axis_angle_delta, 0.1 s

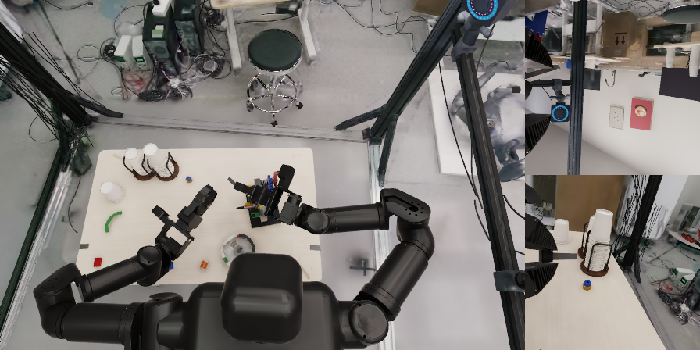R 426 84 252, 48 75 -46, 2 -54 -84, 12. L 412 180 251, 80 -59 10, -5 11 99, 46. Camera 48 -5 1288, 38 0 -93, 0 -100 -1

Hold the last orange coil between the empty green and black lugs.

right position: -1.9 -0.9 -0.8; rotation: -0.96 0.10 0.25 9.4; gripper: 0.0
left position: -0.1 0.1 -0.1; rotation: -0.80 0.58 0.12 0.2; gripper: 4.7
